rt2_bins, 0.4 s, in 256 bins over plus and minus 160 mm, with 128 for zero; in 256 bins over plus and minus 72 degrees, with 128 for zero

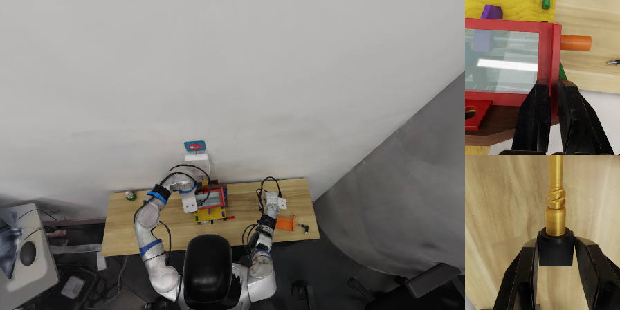R 302 -204 50, 1 6 -100, -100 -1 -1, 26. L 301 107 230, -7 -1 -100, -15 99 0, 6. Camera 30 -40 1205, 43 -2 -90, -1 -100 2

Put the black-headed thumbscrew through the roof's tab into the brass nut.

0 117 118 127 123 132 186 194 128 128 128 128 128 128 255
